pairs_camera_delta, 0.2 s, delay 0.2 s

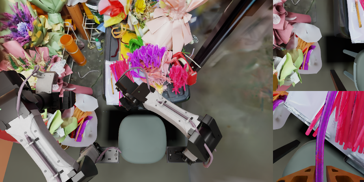R -46 54 763, -29 20 94, 78 -52 35, 9. L -309 24 584, 0 -9 100, 100 1 0, 94. Camera 869, 1 -35 -94

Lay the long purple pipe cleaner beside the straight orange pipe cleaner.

R: position x=-101 y=-21 z=+54 rotation rx=+1.6 ry=+2.9 rz=+13.6 grip=-9 | L: rotation rx=+0.0 ry=+0.0 rz=+0.1
